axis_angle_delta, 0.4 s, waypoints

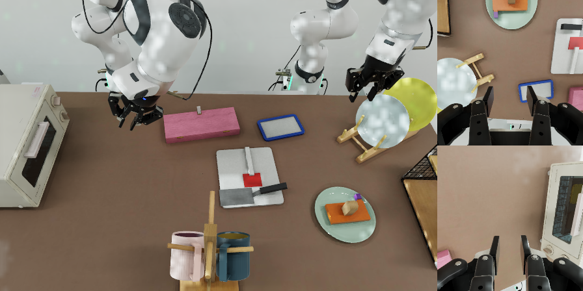R 543 -242 286, 1 -48 -88, 3 -88 48, 26. L 472 385 318, 0 0 -100, 8 -100 0, 50. Camera 1059 -28 894, -59 3 -81, 2 100 3

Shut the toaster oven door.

right position: -0.7 1.6 0.1; rotation: 0.35 -0.05 -0.93 1.9; gripper: 2.6
left position: 0.0 0.0 0.0; rotation: 0.45 -0.89 -0.06 0.1; gripper: 5.0
